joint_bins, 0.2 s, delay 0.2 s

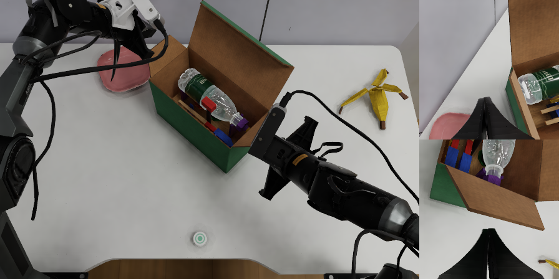R joints 45 74 -37 -44 26 15, 270 -130 169, 60 21 -77, 75 -50 44, 0. L joints -9 117 -105 -32 51 60, 511 120 221, 44 -52 -74, -81 -59 -6, 0. Camera -5 2 856, 39 -1 -92, 0 -100 1

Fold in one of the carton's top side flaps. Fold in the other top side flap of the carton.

128 128 128 128 128 128 0 128 128 127 128 129 128 0
